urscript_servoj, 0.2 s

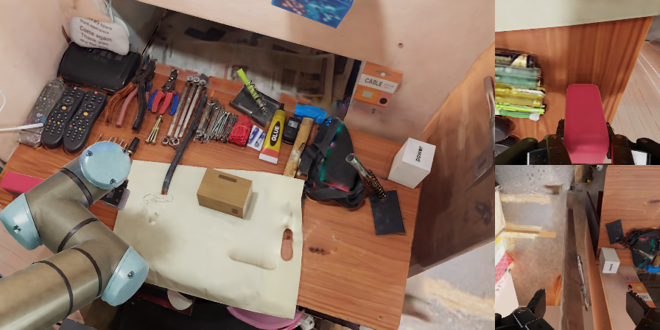R joints 45 -128 111 -94 -69 -41, 371 -355 434, 49 2 -87, -3 100 1, 87. L joints 69 -100 147 -122 -60 -119, 304 485 61, -5 56 -83, -100 -8 0, 41. Camera 131 18 909, 39 13 -91, 31 -95 0
servoj([0.7931, -2.2316, 1.9342, -1.6468, -1.2128, -0.7155]) # right
rq_move(2) # right
servoj([1.2123, -1.7436, 2.5706, -2.1304, -1.0386, -2.0687]) # left
rq_move(135) # left

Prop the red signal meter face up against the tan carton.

servoj([1.3085, -1.8001, 2.5409, -2.1468, -1.1125, -1.9370]) # left
rq_move(251) # left
